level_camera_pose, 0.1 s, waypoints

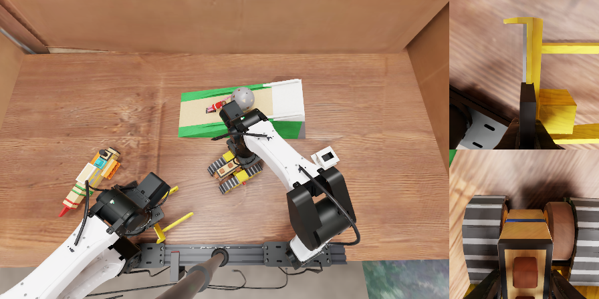R 57 772 238, 0 100 -1, 56 -1 -83, 31. L -219 747 50, -7 100 2, 84 5 54, 8. Camera 850, 0 95 33, 100 0 0
R514693310500600499556499417031 L445687262493600502584505554008

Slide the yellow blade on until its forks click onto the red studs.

R508693305500600499553499415000 L446684264496600506584501554000
